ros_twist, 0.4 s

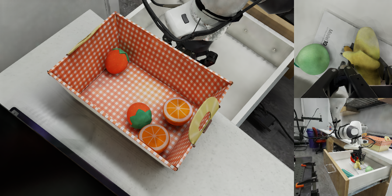R 568 -4 -112, 10 -16 -98, -39 90 -19, 42. Camera 921 239 519, -32 -32 -89, -74 67 2

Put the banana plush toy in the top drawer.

twist: {linear: {x: 0.000, y: 0.000, z: 0.057}, angular: {x: -0.01, y: 0.00, z: 0.00}}
gripper: {position: 0.059}
